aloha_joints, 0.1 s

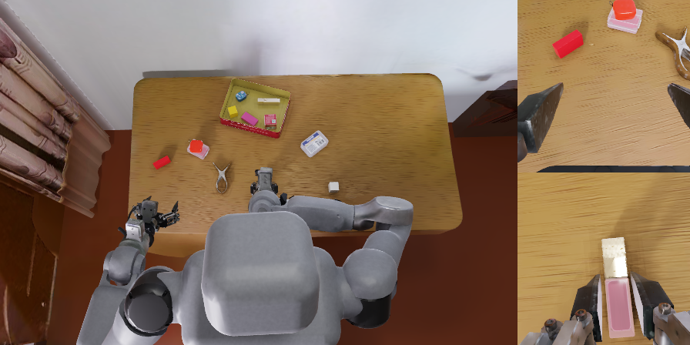R joints -24 62 -53 107 97 -6 81, 397 -22 23, 51 -1 -86, -1 -100 1, 27. L joints 122 -55 -53 -135 -34 25 3, 306 303 153, 75 -16 -64, -21 -98 0, 88. Camera -11 1 1405, 31 0 -95, -2 -100 0
[2.126, -0.964, -0.923, -2.362, -0.587, 0.436, 0.057, 1.00, -0.421, 1.077, -0.933, 1.873, 1.695, -0.101, 1.412, 0.31]

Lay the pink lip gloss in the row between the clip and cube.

[2.126, -0.964, -0.923, -2.362, -0.587, 0.436, 0.057, 1.00, -0.421, 1.076, -0.934, 1.876, 1.693, -0.099, 1.412, 0.37]
